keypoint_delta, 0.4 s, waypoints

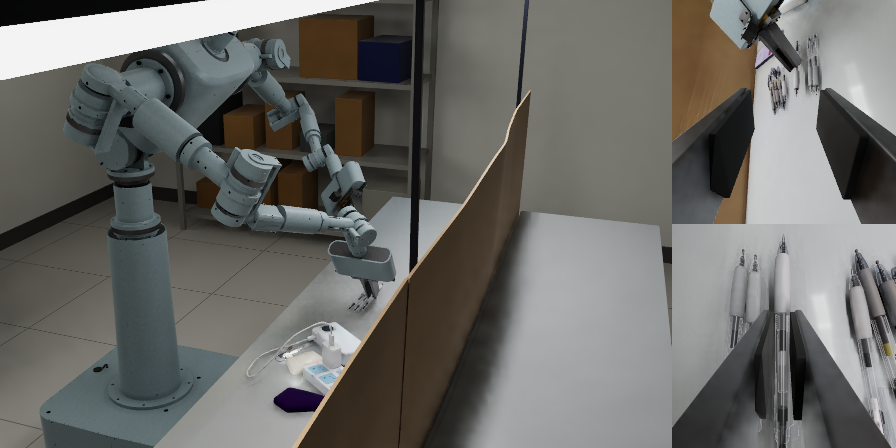R 95 832 1777, 22 84 50, 92 -1 -40, 10. L 53 721 1990, 24 43 -87, -56 79 24, 41. Camera 867, 0 34 94, 100 0 0

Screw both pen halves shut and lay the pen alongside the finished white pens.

R499504501507500499495500504 L502501501499502500503494499
